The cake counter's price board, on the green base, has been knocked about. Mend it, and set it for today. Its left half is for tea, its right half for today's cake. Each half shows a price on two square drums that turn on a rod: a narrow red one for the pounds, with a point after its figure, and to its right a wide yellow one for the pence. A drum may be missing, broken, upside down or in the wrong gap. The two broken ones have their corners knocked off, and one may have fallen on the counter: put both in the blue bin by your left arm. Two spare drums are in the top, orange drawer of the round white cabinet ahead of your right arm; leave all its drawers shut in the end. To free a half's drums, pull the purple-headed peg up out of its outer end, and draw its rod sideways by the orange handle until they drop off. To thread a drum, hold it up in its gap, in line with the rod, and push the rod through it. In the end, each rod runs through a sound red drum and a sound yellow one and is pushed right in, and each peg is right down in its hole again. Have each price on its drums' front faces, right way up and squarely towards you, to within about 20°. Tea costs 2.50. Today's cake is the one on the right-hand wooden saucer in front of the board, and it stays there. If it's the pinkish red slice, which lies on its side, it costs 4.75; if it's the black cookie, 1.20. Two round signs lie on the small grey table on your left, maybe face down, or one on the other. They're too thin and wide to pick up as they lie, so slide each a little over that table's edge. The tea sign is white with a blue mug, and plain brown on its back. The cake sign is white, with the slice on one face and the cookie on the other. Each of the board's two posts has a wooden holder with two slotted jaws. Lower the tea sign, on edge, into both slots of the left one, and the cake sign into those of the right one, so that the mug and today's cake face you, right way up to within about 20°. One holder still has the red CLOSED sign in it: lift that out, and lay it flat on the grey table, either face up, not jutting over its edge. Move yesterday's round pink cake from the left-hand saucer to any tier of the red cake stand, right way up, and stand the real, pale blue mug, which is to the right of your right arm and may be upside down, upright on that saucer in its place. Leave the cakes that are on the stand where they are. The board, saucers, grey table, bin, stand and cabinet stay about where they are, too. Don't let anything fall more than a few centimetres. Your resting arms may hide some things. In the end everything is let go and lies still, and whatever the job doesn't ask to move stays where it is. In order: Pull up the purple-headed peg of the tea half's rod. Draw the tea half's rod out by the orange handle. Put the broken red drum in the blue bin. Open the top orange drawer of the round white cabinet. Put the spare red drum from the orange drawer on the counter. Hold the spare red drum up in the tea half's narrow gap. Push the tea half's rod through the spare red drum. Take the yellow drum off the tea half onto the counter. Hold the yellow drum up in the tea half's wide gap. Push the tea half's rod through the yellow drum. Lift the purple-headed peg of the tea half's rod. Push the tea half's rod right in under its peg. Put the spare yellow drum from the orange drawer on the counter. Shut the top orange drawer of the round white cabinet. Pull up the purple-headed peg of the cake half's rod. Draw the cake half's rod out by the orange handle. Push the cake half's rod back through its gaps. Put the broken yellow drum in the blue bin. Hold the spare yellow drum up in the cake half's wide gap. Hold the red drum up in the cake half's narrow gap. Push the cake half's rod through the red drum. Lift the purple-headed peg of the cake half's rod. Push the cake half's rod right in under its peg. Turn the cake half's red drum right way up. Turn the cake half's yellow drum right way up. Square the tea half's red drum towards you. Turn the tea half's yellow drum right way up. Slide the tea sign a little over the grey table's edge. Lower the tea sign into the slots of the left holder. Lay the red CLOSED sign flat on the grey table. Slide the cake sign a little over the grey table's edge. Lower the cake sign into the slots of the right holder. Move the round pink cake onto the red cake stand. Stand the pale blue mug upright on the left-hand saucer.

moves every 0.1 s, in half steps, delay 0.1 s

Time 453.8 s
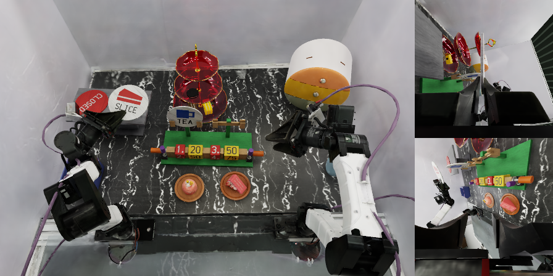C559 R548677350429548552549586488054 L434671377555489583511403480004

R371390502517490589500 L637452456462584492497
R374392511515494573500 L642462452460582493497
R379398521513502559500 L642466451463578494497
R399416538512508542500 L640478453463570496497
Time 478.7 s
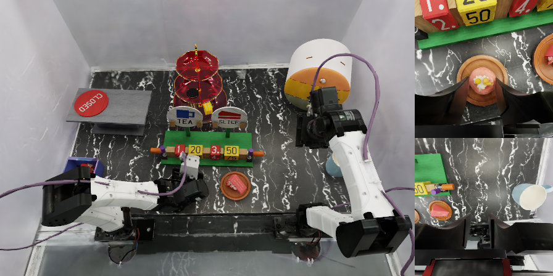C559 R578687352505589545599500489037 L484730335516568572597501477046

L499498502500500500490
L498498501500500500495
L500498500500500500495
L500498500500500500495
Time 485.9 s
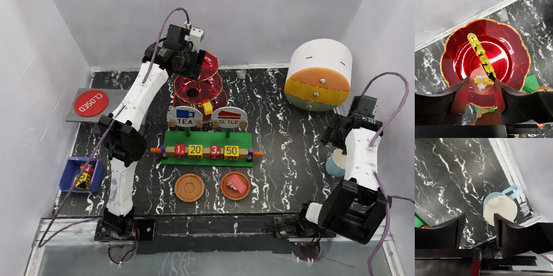C559 R611703357526588541584500446060 L488677422531568566591500458046

L503494489498500501514
L503494489498500501507
L501494489
L498492492
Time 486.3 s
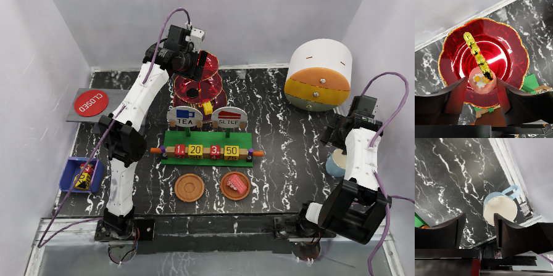C559 R611703357526588541584500446060 L489677421531568566590500457054

L494492495
L494492495
L494494495
L496494495500498500513
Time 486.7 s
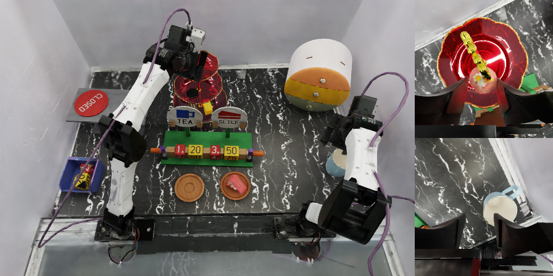C559 R611703357526588541584500446060 L489677421531569566590500457053

L497494497500498500513
L499494496499500498510
hold
hold
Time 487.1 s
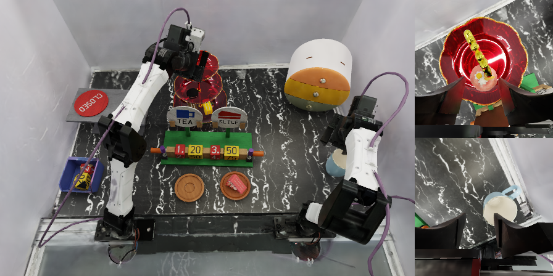C559 R611703357526588541584500446060 L488676421530569566591501458065

hold
L498490492
L494480485
L491470476
L489460470
L484448461
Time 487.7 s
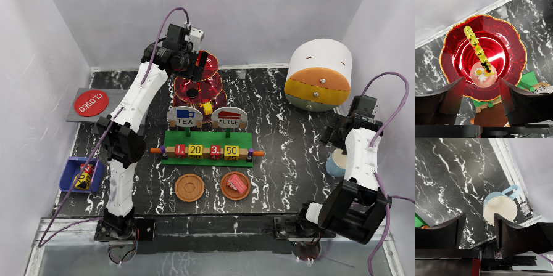C559 R611703357526588541584500446060 L487674418530570565591500458066

L480442454
L487454468
L494470485
L501488502
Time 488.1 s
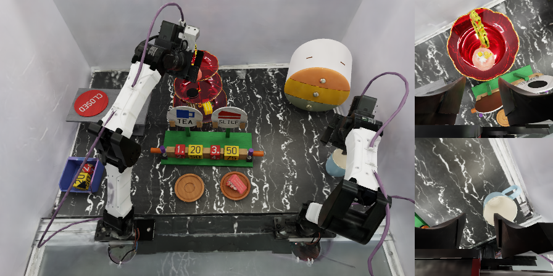C559 R611703357526588541584500446060 L484666411530570565591500458066

L505500511
L506500513
L508500512
L508498512
L508498512
L506498513
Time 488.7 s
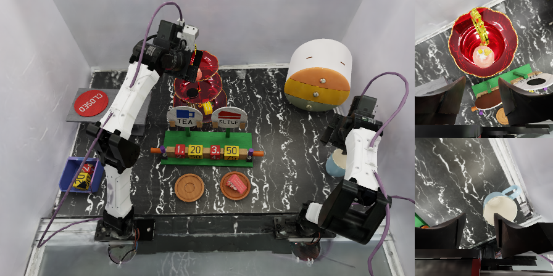C559 R611703357526588541584500446060 L484666411530570565591500458066

L505500511
L505502509
L504504505
L503508503
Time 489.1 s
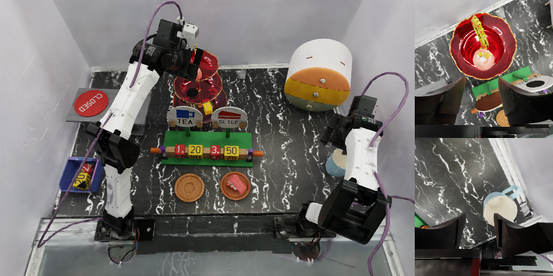C559 R611703357526588541584500446060 L485665412531568567591500458066

L502508501
L502510499
L502510499
L500510500
L500510500
L500508500
L500508500
L500508500
L500508500
L500508500
L498508501
L498506501
hold
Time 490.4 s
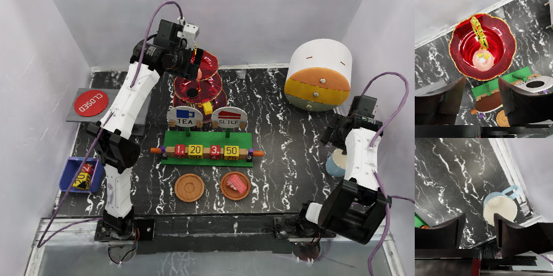C559 R611703357526588541584500446060 L485666412531568566591500458066

hold
hold
hold
R505518494500502500486 L469490463498494501500
R511534486500502500486 L438480429494490502500
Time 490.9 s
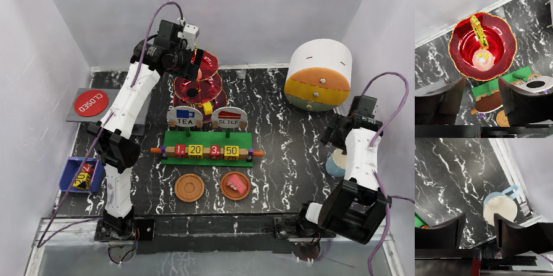C559 R611703357526588541584500446057 L485667412531569565591500458066

R509552487500502500490 L398486398490480503500
R505566488 L370462388498472499500
R499556498 L350468385499464496500
R501544504505496496500 L350486392497460497500
